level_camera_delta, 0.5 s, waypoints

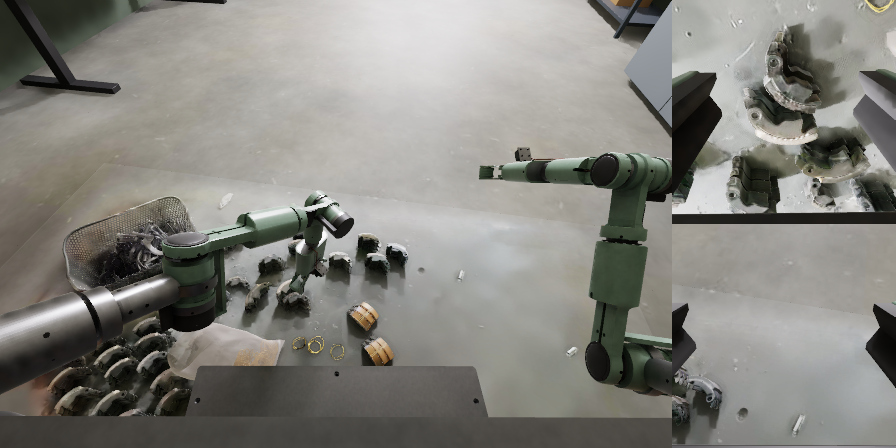R 419 553 629, -2 67 74, 100 2 2, 75. L -85 843 473, -12 99 -4, -56 -10 -82, 63. Base. Camera 1010, 0 77 64, 100 0 0

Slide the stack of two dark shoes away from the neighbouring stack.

R500495500 L506523502499500502493 B500500500
